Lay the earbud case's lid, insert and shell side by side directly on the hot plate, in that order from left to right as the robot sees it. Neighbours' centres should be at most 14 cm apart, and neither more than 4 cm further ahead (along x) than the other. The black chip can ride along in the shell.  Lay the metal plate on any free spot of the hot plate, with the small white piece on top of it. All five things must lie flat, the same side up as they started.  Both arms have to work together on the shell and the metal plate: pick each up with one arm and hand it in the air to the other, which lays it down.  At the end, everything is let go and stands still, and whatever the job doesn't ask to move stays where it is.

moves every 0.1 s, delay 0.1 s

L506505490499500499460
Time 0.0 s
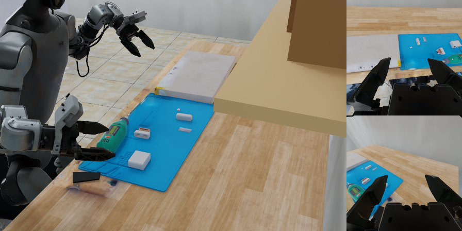C531 R468618417592528529528506404082e402627433 L479623552569560459453495412082e419621561

L511511481499500497460
L519519466499500495470
L524525459500499494488
L528527453500499493500
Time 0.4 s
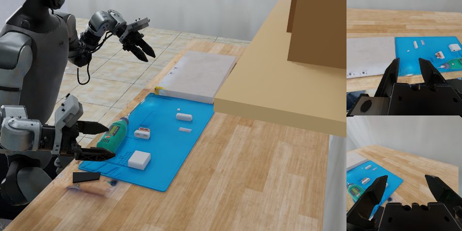C531 R468618417592528529528506404082e402627433 L483628543571556457452493412040e421626556

L528527452501500493500
L529526451503501496500
L529526451505501500500
L529527450506501504500
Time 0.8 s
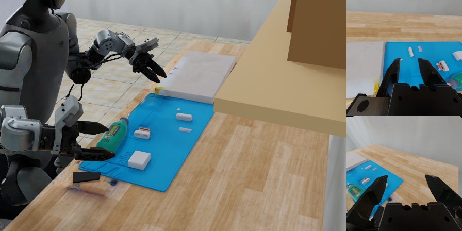C531 R468618417592528529528506404082e402627433 L493638526574551457453494412038e425634541

L528529450507501507500
L527530450507501508500
L526532450508501509500
L521529458507501507500
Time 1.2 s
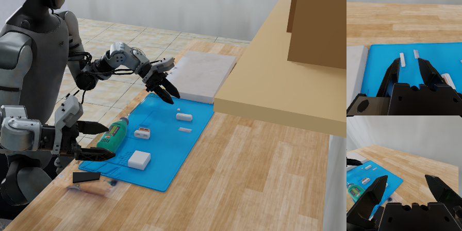C531 R468618417592528529528506404082e402627433 L504648509570560461454495411038e434634530

L518525466506501505500
L512518477504501503500
L510511482503502501500
L506503489
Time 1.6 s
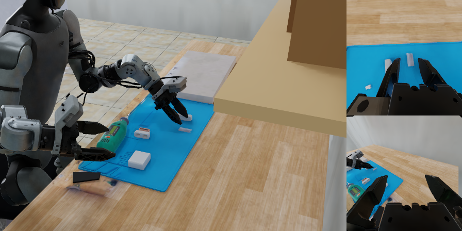C531 R468618417592528529528506404082e402627433 L509658499564568465454497411038e439632521

L505497492
L503494494
L503493494
L503492494
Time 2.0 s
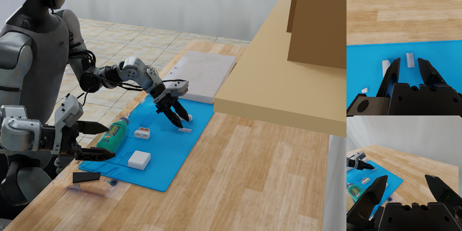C531 R468618417592528529528506404082e402627433 L509660499563569465454497411038e439632521

L503493494
L503493494
L503493493
L503493494
L503493494
L503492494
L503492494
L503492494
L503492493
L503492493
L502494495
L502495495
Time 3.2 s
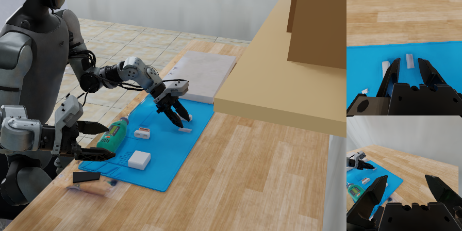C531 R468618417592528529528506404082e402627433 L510659498563569465454498411038e440632520

L502495495
L502495496
L502495496
L502495496
L502495496
L502495496
L501496497
L501497498
L501498499
hold
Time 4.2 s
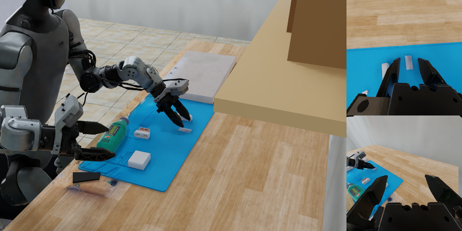C531 R468618417592528529528506404082e402627433 L510658497564568465453498412038e440632520

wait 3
L501505499
L501510498
L501515498
L500518499
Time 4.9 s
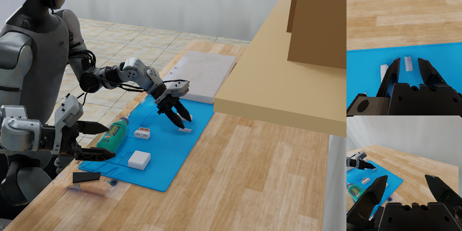C531 R468618417592528529528506404082e402627433 L511659497565568464452499412038e440632520

L499514500
L499510501
L499506501
L499504501
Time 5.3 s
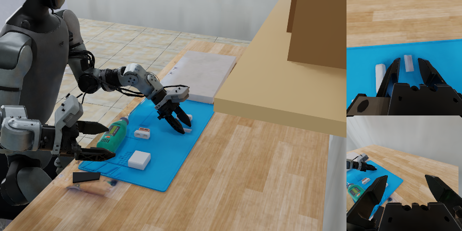C531 R468618417592528529528506404082e402627433 L511663496565568465452500412038e439632520

L498503501499499501470
L498503501499499501470
L498502501499499501483
L498502500499499501492
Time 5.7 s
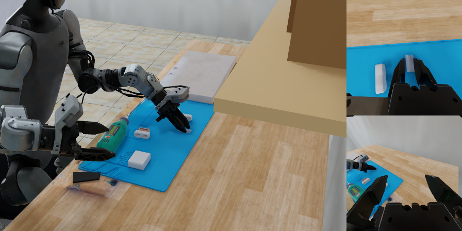C531 R468618417592528529528506404082e402627433 L511663496565567465453500412017e438632520

L498502501499499501492
L498502501499499501492
L497492500
L496482499
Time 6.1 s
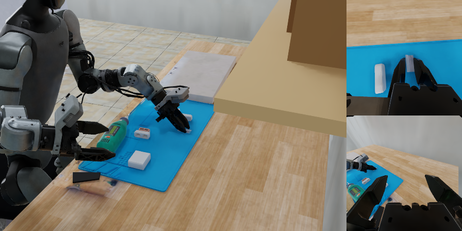C531 R468618417592528529528506404082e402627433 L511663496565567465453499412017e439632520

L493483496500511501490
L490488492500524501490
L486496490500531501490
L483498482498534501490
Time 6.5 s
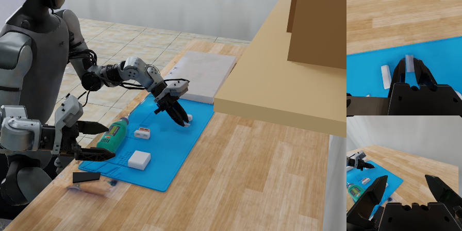C531 R468618417592528529528506404082e402627433 L509658497559568456440500420017e441632525

L482499482498534501490
L482499484498534502490
L483499486498534502490
L483499487499533502490
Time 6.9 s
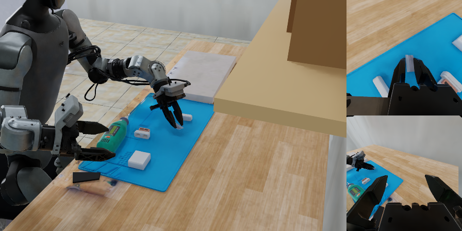C531 R468618417592528529528506404082e402627433 L503657491536568436413500451017e445629533

L483500488499533501490
L483500490499533501490
L485502492498533501490
L486504494499532502490
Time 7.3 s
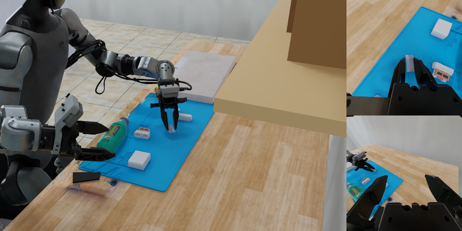C531 R468618417592528529528506404082e402627433 L498657487511568427401499485017e450624536

L490511497499520502490
L492517499499508502490
L496515501
L500510502
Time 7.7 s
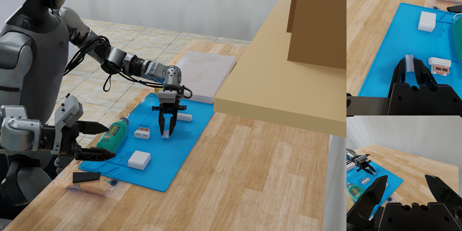C531 R468618417592528529528506404082e402627433 L494661485488568427401498514017e455620532

L502505502
L502501501
L503498501
L503498501
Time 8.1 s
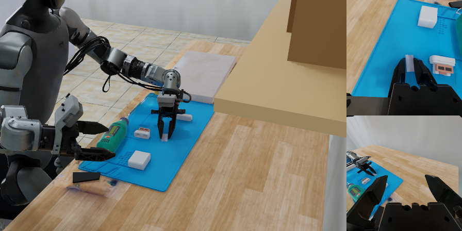C531 R468618417592528529528506404082e402627433 L493663485488568427401497514017e455621532

L503498501
L503498501
L503497501
L503497501
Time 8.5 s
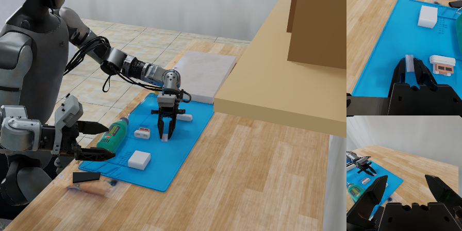C531 R468618417592528529528506404082e402627433 L493663485488568427401498514017e455621532

L503497501
L503497501
L503498501
L503498501
L503498501
L502498500
L502498500
L502498500
L502498500
L502498500
L502498500
L502498500
L501498500
L501498500
L501498500
hold
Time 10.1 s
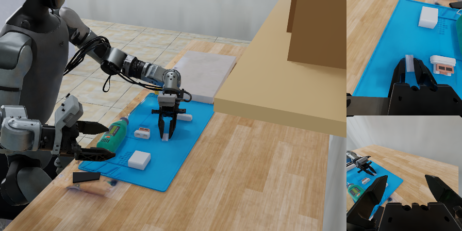C531 R468618417592528529528506404082e402627433 L494663485489567427401498514017e455620532

hold
L501499500499500500514
L501499500499500500514
L500499500499500500510
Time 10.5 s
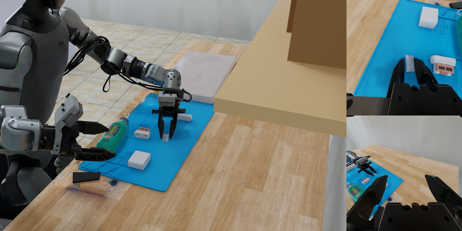C531 R468618417592528529528506404082e402627433 L494663485489567427401498513024e455620532

L500499500
hold
hold
hold
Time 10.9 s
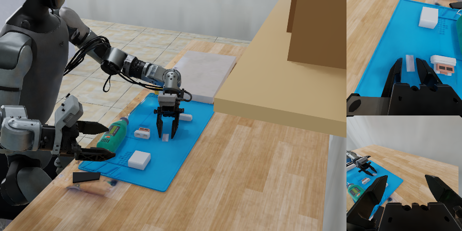C531 R468618417592528529528506404082e402627433 L494663485489567427401498514029e455620532

R502507508498495502481 L501489501
R504514516496489503481 L501479502
R507525528493481506489 L504477507500489500500
R509531537491475507500e492492490 L507481513500479501500
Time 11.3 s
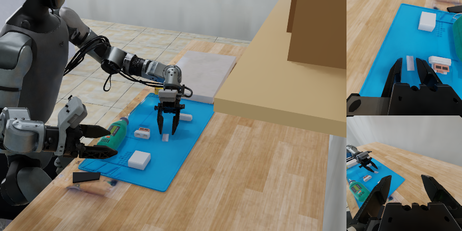C531 R469620420590530533533505406065e402627433 L495660486489567426401499513029e455620533

R510535541489472508500e495490486 L511484518500471500500
R510536545491470508500 L515484519499468499500
R511535546492471507500 L516486522499467499500
R509537543490471508500 L517488525500466499500
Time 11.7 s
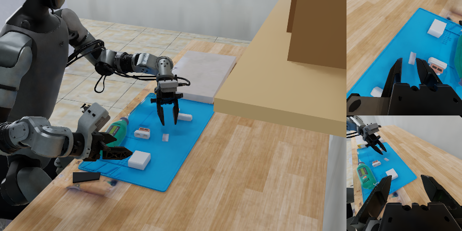C531 R473633435569545557564499423063e402624428 L498655492513567427402497479029e448625539

R507536540489471509500e524491486 L516489525501466499500
R506536538489471509500e529488485 L515490526501466500500
R505532534492476508500 L514493526501466500500
R505528532495481506500 L512496527501465500500
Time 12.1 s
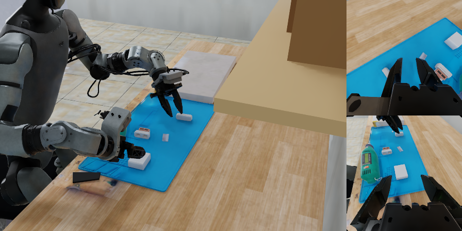C531 R475645448541559569587498450063e411621424 L503651499541566437418497443029e443628537

R503521521496487504500 L512500528502465501500
R503516514496490503500 L512502530502465501500
R502508507498494502500e510494496 L511507529502469501500
R502502503499497500500e505492493 L509509525502473500500
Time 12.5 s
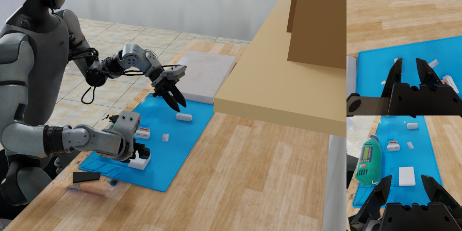C531 R476653456526565572594502465063e418621425 L508651506561567458447496415029e441631530

R501497503 L506509519503480500500
R503495504 L503509515503485500500
R504494502 L501506510503492500500
R504495501 L500503505502497500500
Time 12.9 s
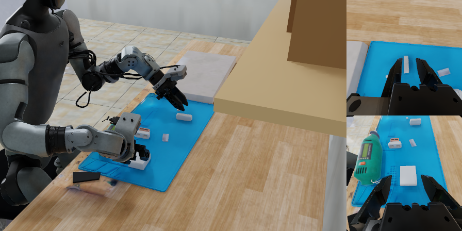C531 R476654456524566571594503466063e418620423 L510653512569567474468497405029e440632523

R504495501 L500502502
R504494501 L499502501
R504494501
R504494501
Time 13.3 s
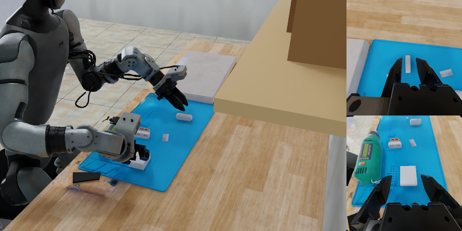C531 R476654456524566571594503467063e418620423 L510653512570567475470497405029e439632523

R504494501
R504494501
R504494501
R504495500
R503497499
R502498499
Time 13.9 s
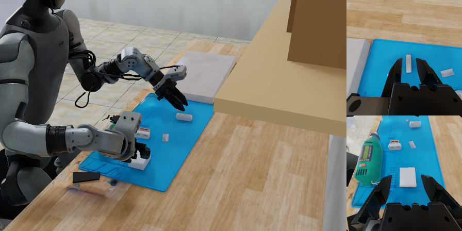C531 R476653457524565572594502467063e419619423 L510654513570568476470498405029e439632523

hold
hold
R501504499 L500505500
R501509498 L500510500
R502517497 L501518499500499501500
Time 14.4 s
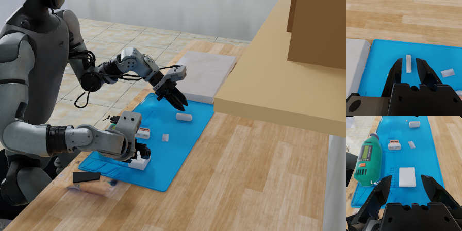C531 R476653457524565572594502466063e419619423 L510654513570567477470498405029e439633523

R501523497 L501523498
R500523497 L501521499499498500500
R500519497 L501517499
R499512498 L501509499
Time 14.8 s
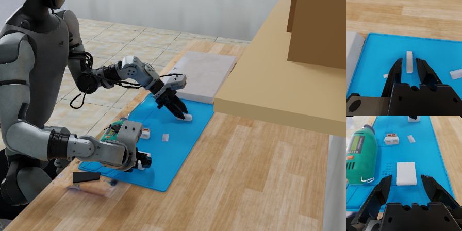C531 R477660456525564573594502466063e420621425 L510661513570568478471499404029e436634522

R499507499 L500505499
R499504500499500500468 L499502499499500501476
R499503501499500500468 L499502498499500501476
R499502501499500500482e500497497 L499502498499500501487
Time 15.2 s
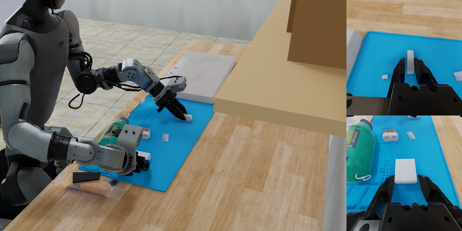C531 R477662455526564572594501465046e420621426 L510662513571567479471500404015e436634521

R498502501499499500491e500497497 L499502498499500501494
R497503501500499501491 L499502498499500501494
R497503502500500501491 L499502499499500501494
R498494501 L499491499
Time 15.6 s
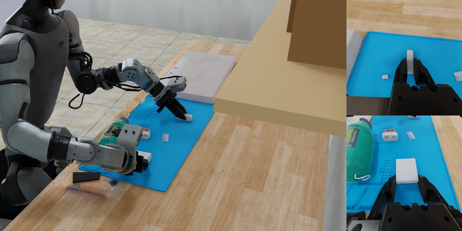C531 R477662455526564572594500466042e420620425 L510662513571567479471500404012e436634521

R498485502 L499480499
R501479516500495501490 L499469514499495500490
R504477529501491501490 L500464528500491500490
R505482538500487501490 L499476547500488500490
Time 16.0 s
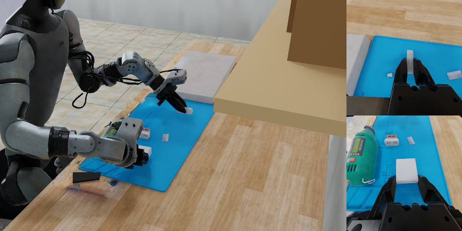C531 R478658456525565571594500466042e420619424 L510657514571568479473499404012e438633522

R503487542500486502490 L498488558499487501490
R503490542499486502490 L498497564498487501490
R504491541498486501490 L499498564498488500490
R504492540498486501490 L499499564498488500490
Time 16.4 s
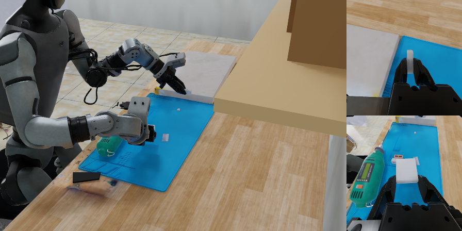C531 R481650473512563576599500484042e430619428 L510651536573568492489500401012e441631531

R504492540498487501490e530490517 L500498565498488500490
R504494535498488502490e527488516 L500498565498488500490
R503494532499489502490 L500499565498488499490
R501497524500492502490 L500498565498488499490
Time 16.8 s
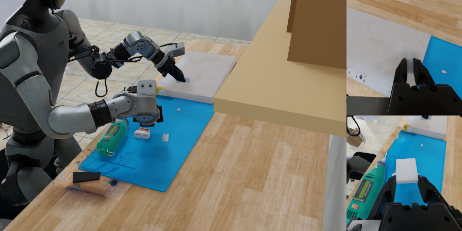C531 R483646486500565576600500500042e440616434 L510651559572569503504500400012e442628540

R500497517500494501490 L500498565499488499490
R500499509500497501490 L500499566499487499490
R500499505 L500503565498487499490
R500499502e503494497 L499510544498491499490
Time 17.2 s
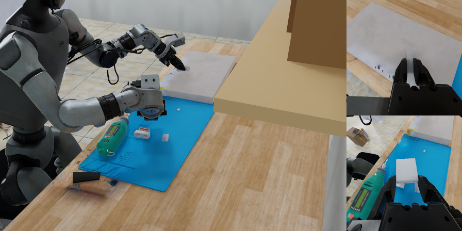C531 R484645491495565576600502505042e444614437 L511650582572568514519500402012e444622548

R500498503e504493497 L498518521498496500490
R500498503 L499516506
R499499504 L500510505
R500498502 L501502504
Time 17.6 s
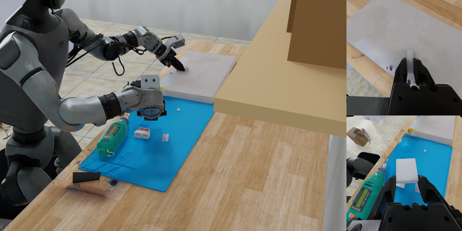C531 R483645491494565576600503506042e444613437 L510655590570570516524498403012e446618552

R501498502 L500500503
R501498502 L499500502
R500498503 L499500502
R501498503 L498500502
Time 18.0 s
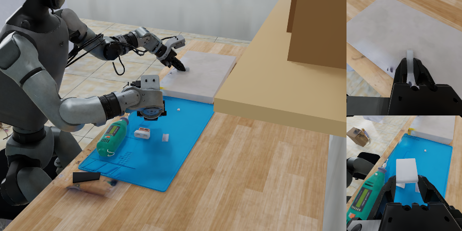C531 R483645491494565576600503506042e444613436 L511656590571568517524499403012e446618552

R501498503 L498500502
R500498502 L499500502
R500498502 L498500502
R500498503 L498500502
R501498503 L498500502
R501498502 L498500502
R500498502 L498500502
R500498503 L498500502
R500498503 L498500502
R500498502 L498500502
R500498502 L499500502
R500498502
R500498502
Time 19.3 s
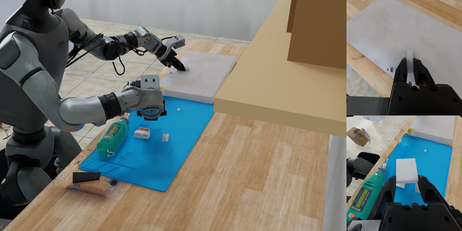C531 R483645491494565576600502506042e444613436 L511656591571568517524498403012e446618552

R500498502
R500499502
R501499502
R501499502
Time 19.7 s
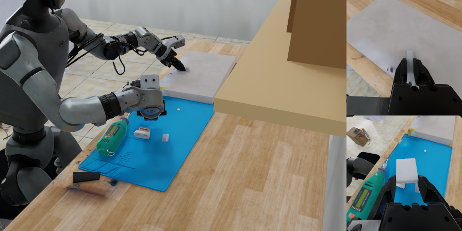C531 R483645492494565576600502506042e444613436 L511656591571568516524498403012e446618552

R501499502
R500498502
R500498502
R500499502
hold
L499500500501500500514
L499500500500500500514
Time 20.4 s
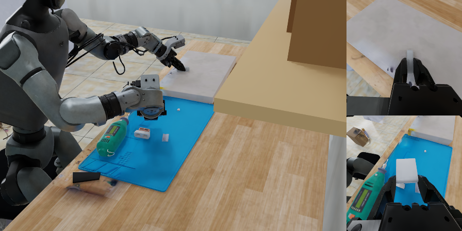C531 R483645492494565576600502506042e444613437 L511656591571568517525498403013e446618552

L500499500500501500510
L504496498
L504496498
L504496497
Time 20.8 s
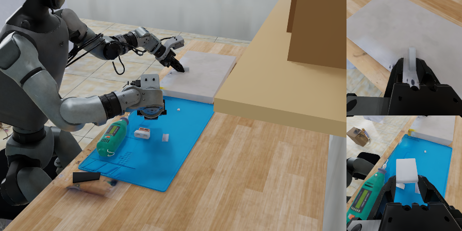C531 R483645492494565576600502506042e444613437 L509657592570570518526499403024e446618552

L504496497
L504486496
L503475495
L497474477500512498500
L491479459500523498500
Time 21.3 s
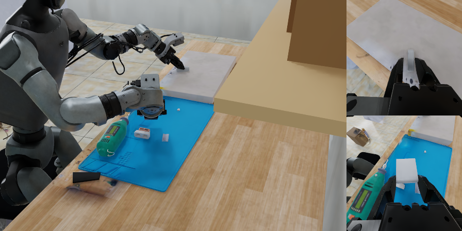C531 R483645492494565576600502506042e444613437 L509653591570569517525498403024e445619552

L488483444500531497500
L490484437498535496500
L489486433498536496535
L487487433498536496535
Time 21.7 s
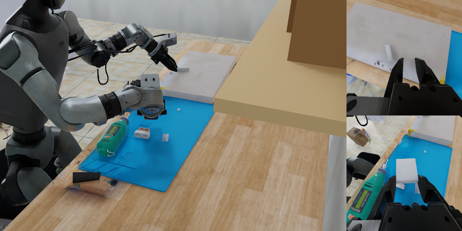C531 R483645492494565576600502506042e444613437 L504650577572570497497499400024e437624553

L485488433497536497522
L484488434497536497505
L483489435498536497500
L482489436498535497500
